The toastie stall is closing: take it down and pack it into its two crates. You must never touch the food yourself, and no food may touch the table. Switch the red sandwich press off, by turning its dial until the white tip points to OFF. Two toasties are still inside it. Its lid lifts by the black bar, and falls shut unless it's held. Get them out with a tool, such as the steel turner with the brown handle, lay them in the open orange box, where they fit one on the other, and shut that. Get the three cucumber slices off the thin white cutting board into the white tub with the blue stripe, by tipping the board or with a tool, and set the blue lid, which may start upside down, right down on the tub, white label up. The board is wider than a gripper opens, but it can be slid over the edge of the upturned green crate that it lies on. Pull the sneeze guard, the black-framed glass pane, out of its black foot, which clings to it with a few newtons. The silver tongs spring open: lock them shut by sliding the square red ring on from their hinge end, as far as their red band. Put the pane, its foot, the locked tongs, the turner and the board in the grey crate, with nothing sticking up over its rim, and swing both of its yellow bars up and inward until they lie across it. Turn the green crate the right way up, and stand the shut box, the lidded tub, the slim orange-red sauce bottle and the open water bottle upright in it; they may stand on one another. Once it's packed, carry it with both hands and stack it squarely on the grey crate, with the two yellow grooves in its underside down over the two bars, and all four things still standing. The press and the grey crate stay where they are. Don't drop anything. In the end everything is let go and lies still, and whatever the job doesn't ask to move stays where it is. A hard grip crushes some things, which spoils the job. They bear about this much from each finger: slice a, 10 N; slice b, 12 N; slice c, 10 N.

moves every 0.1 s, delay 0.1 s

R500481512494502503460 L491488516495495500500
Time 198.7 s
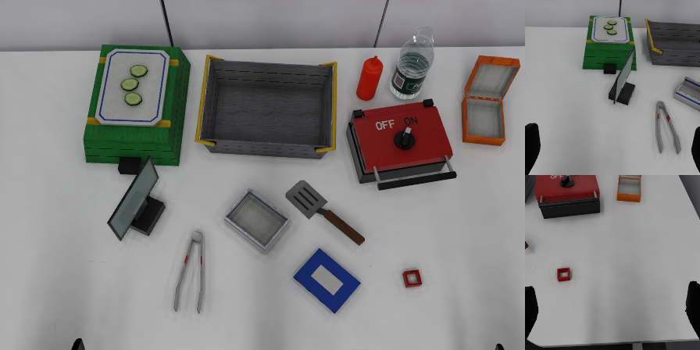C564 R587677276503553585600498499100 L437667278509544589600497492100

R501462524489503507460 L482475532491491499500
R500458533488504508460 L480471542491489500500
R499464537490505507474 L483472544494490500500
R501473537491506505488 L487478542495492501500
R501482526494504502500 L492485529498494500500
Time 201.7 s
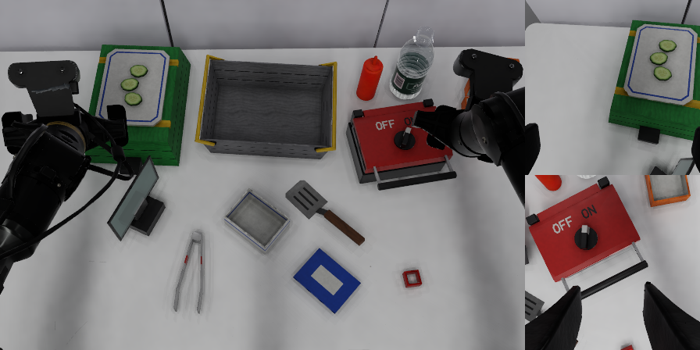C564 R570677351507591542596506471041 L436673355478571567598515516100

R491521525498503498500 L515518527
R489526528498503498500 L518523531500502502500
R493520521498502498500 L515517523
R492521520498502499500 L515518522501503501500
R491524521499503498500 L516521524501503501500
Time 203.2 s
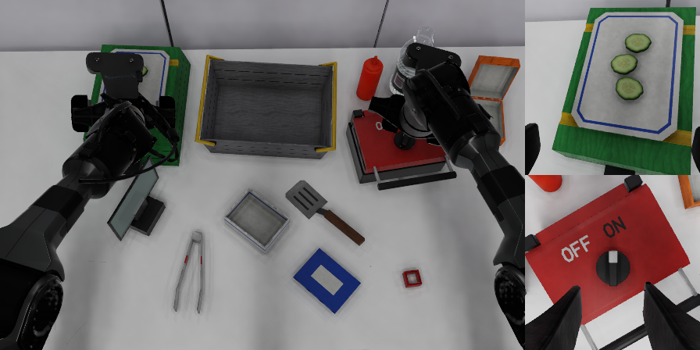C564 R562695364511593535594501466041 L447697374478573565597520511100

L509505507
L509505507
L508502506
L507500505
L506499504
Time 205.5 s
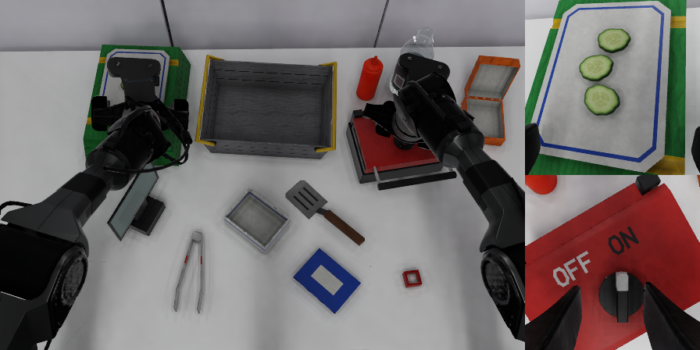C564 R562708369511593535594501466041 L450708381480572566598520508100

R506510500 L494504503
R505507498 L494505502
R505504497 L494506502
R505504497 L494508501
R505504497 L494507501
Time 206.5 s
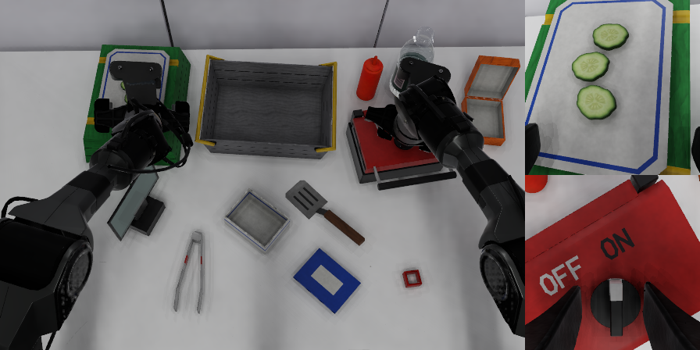C564 R564710369512593534594501466041 L450711382480572567598520508100

L495502498
L496502498
L496502498
L497502498
L497502498
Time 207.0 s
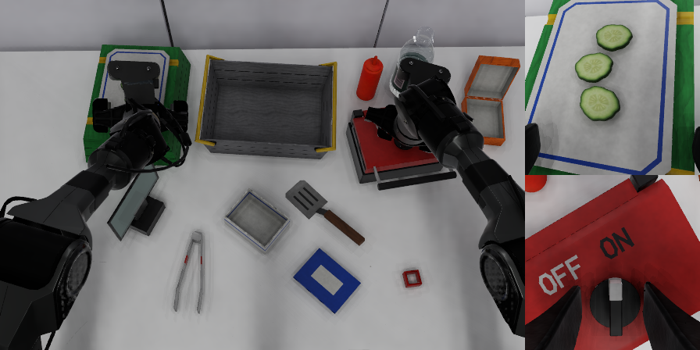C564 R564710369512593534594501466041 L450711382480572567598519509100

L497502498
L497502498
L498501498
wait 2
R500500500500500500494 L490501498497506500500
R500500500500500500494 L480502498495512499500
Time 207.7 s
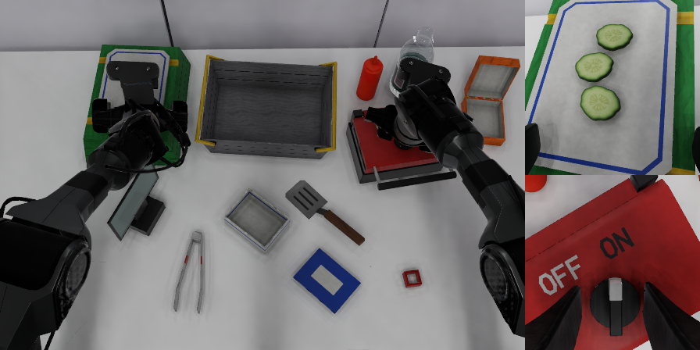C564 R564710369512593534594501466038 L449711382481572567598520507100

R500500500500500500488 L473501499497519499500
R500500500500500500488 L474502499499521498500
R500500500500500500488 L483501500501516499500
R500500500500500500488 L483500502503514502500
R500500500500500500488 L480500503504513505500
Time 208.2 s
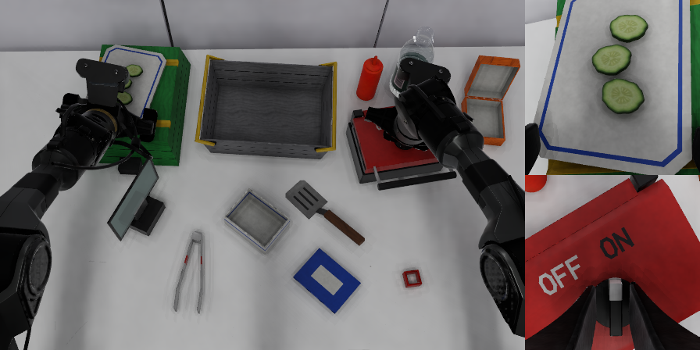C564 R564710369512593534594501466017 L438711381498574567597517484100

R500500500500493500490 L475500505501515507500
R499500500500485500493 L471501505498515507500
R497499501501479500495 L473498509498519503500
R497499501501478500495 L477499510498522500500
R497499500500483500495 L486500509499518498500
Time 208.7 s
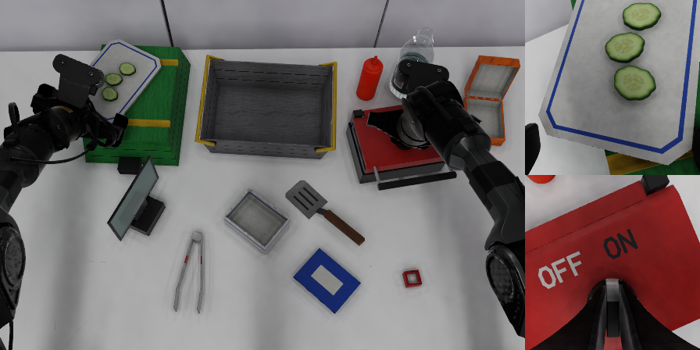C564 R564711369506593536598501482008 L427711383508575565590522463100

R498499500500487500504 L494494507502512498500
R498499500500489500500 L500489506503506499500
R498499500501490500500 L501486505503504499500
R498499500501492500500 L502484506503502499500
R498499500500493500500 L502482507504502499500
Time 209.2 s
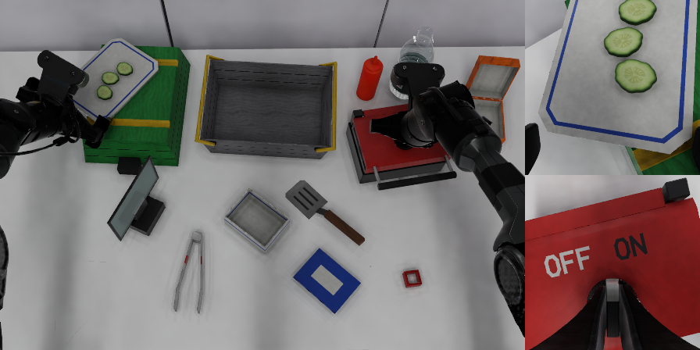C564 R564711369501593536600501496008 L424711383517576563586520453100

R498499500500493500500 L502479508505501499500
R498499500500493500500 L502477508505501499500
R498499500500494501500 L502476509506501499500
R498499500500488500500 L502479509505500499500
R498499500501482500500 L502482509505500499500
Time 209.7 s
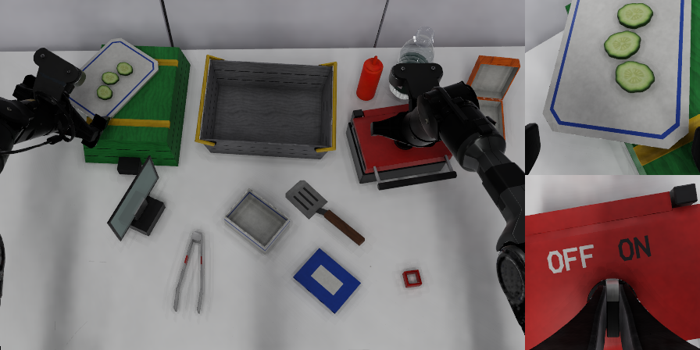C564 R564710369498593536600501504008 L424709383519575563585520451100

R497499500501478500500 L502484509505500499500
R497499500501476500500 L502484508504500499500
R497499500500476500500 L502485508504500499500
R497499500500476500500 L503485508504500499500
R497499500500476500500 L502488507504499500500
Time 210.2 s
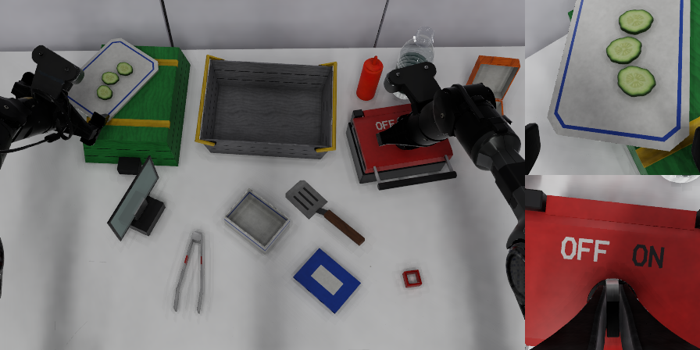C564 R563711370487593534594501534008 L424707384519574564585520451100

R497499499500476500500 L502492505
R497499499500476500500 L501496503
R497499499500476500500 L500498502
R498499500500483500500 L500498502
R498499500500490500500
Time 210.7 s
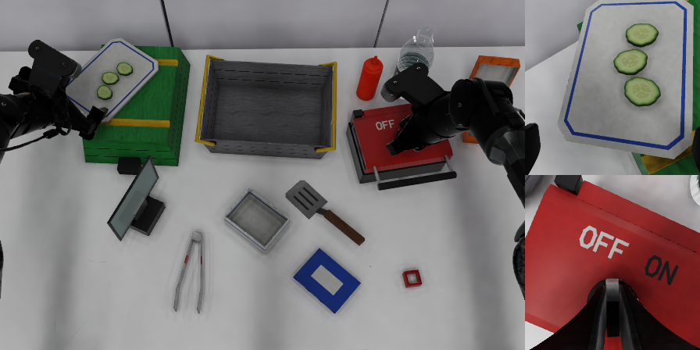C564 R562711370477593529580501561008 L424705385519573566586521453100

R498499500500495500500
R498499500
hold
hold
hold
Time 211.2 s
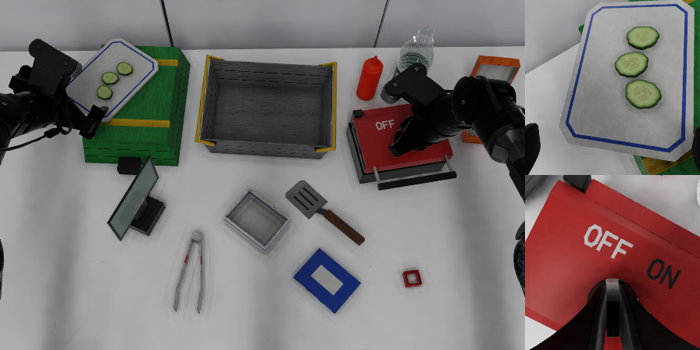C564 R562711370476593528578501563008 L424705385518572566586521453100

hold
hold
hold
R499499500500500500540 L496489509499493498494
R499499500500500500540 L492478518498486496494
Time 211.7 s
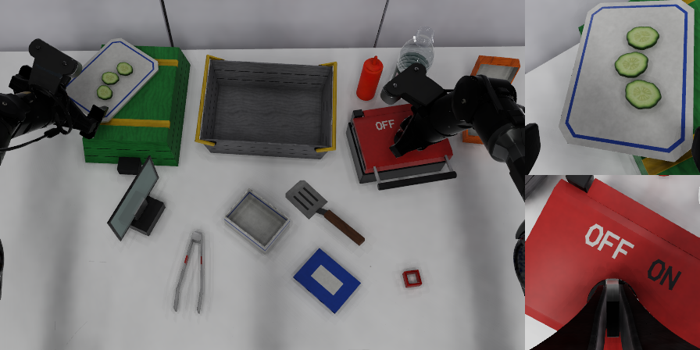C564 R562710370476593527577501564021 L424704386518572567587521455097

R499499500500501500540 L493481516498487496488
R501486496500501501540 L490486513498485495488
R503472492500501501534 L486489512498483495488
R490472485500500501517 L484491511499482494488
R479476479501499501500 L483493510500483495488
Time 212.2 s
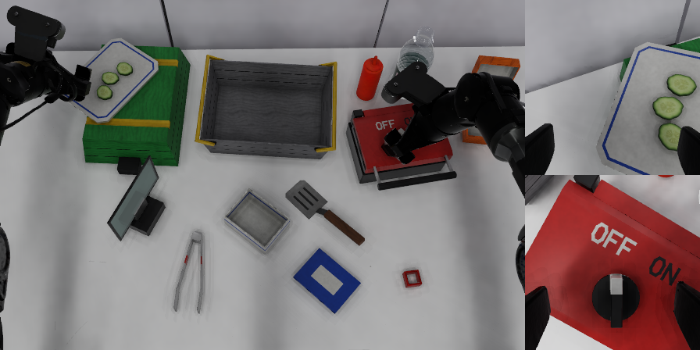C564 R562705367475593526576502565087 L418692394505570572596517477076

R470484476502498502500 L484496508501485495488
R464493473501497502500 L484499508502486495488
R464496475502498502500 L484500508503486495488
R464496477503499502500 L483499508504486495488
R475496485503500502500 L487501506503491497488
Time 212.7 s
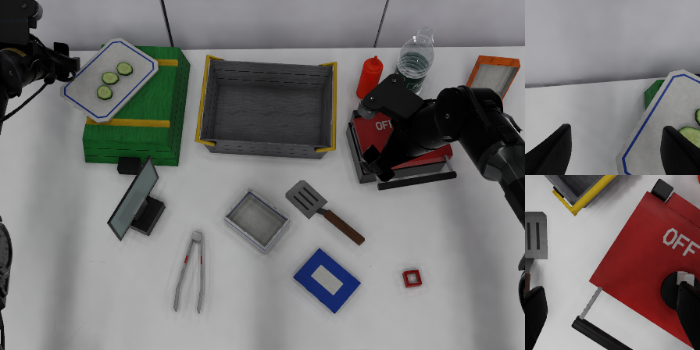C564 R548702357473593525572502570087 L413689397495567574600509499053

R475498485503500502500 L486502506504491497488
R473501483503499502500 L484503506505490496488
R467503479503499502500 L481503506505488494488
R475501485 L484505504503491496488
R475503485502500502500 L484507502503491496493
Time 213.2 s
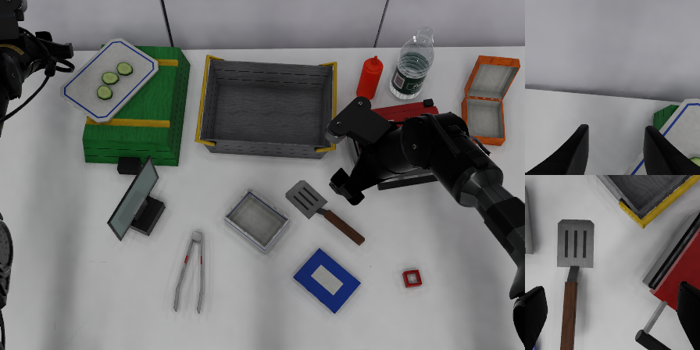C564 R535703348470592525569502573087 L410687400490562578599502512031

R473506484502499502500 L481507502505490495500
R469510480503499502500 L478508503506488494500
R476507485503499502500 L482510501504491495500
R477508486503500502500 L482512500504492495500
R474510485503500502500 L482513500504492494500
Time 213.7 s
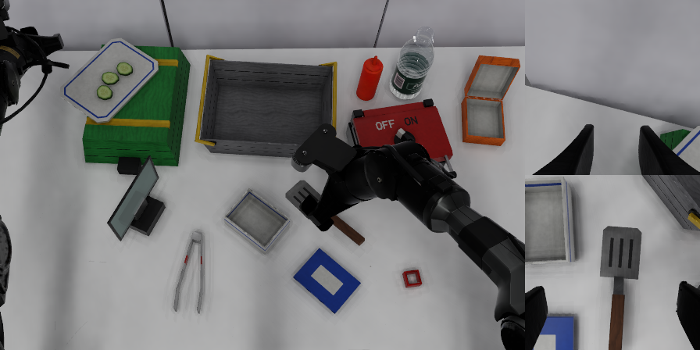C564 R525707341468591525566502575087 L405687401484556581597493524029

R470513482503499502500 L480514500506490492500
R477510486502499502500 L483513500504492495500
R477512486502499502500 L485513499504493494500
R475517484 L486514498505494493500
R470521480501499502500 L485515497507494491500
